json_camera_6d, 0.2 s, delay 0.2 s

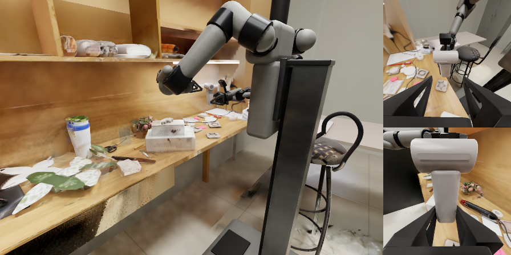R 112 -155 1114, -91 28 -30, -38 -31 87, 36. L 36 -218 1054, 89 19 41, 35 30 -89, 65. Camera 456, 0 -95 -33
{"right": {"position": [0.112, -0.155, 1.114], "rotation": [-0.145, -0.909, -0.391, -0.380, -0.314, 0.870], "gripper": 0.036}, "left": {"position": [0.036, -0.218, 1.054], "rotation": [0.289, -0.935, -0.204, 0.346, 0.301, -0.889], "gripper": 0.065}}

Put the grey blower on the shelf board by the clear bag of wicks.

{"right": {"position": [0.098, -0.166, 1.102], "rotation": [-0.058, -0.935, -0.350, -0.354, -0.309, 0.883], "gripper": 0.000}, "left": {"position": [0.037, -0.218, 1.054], "rotation": [0.297, -0.934, -0.201, 0.348, 0.301, -0.888], "gripper": 0.065}}
